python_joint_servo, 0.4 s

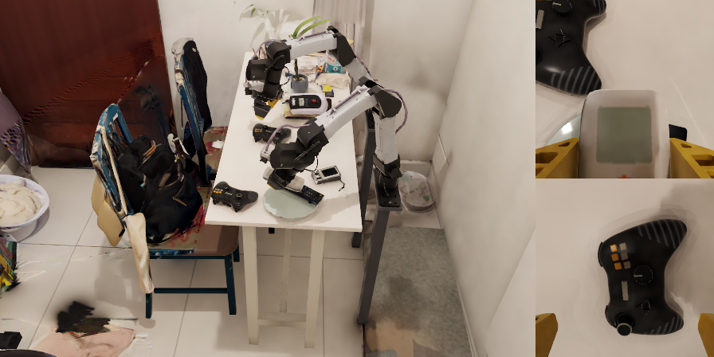R joints 23 129 124 -75 4 41, 444 -50 130, 18 1 -98, -31 -95 -7, 92. L joints 29 102 75 -45 38 41, 385 326 128, 50 -41 -76, -38 -89 23, 53. Camera 316 1607 1203, 6 -76 -65, -100 -7 -1
right.servo_j([0.402, 2.251, 2.161, -1.306, 0.064, 0.721])
right.gripper.move(0.092)
left.servo_j([0.498, 1.780, 1.305, -0.789, 0.656, 0.716])
left.gripper.move(0.053)

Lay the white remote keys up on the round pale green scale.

right.servo_j([0.418, 2.305, 2.106, -1.287, 0.090, 0.709])
right.gripper.move(0.093)
left.servo_j([0.533, 1.844, 1.329, -0.829, 0.515, 1.079])
left.gripper.move(0.030)
